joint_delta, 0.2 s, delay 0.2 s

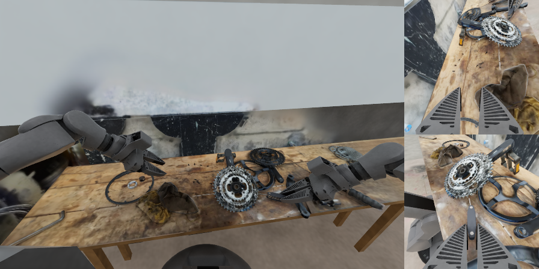R joints -89 -74 -8 -91 29 -8 67, 200 -301 30, 21 64 -74, 95 -31 0, 19. L joints 75 69 11 -121 -17 35 -55, 275 189 115, 39 -51 -76, -92 -26 -30, 42. Base. Camera -233 22 570, 86 0 -50, 0 -100 0

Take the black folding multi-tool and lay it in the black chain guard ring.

R401454606480553532487487 L503506498460512481501501
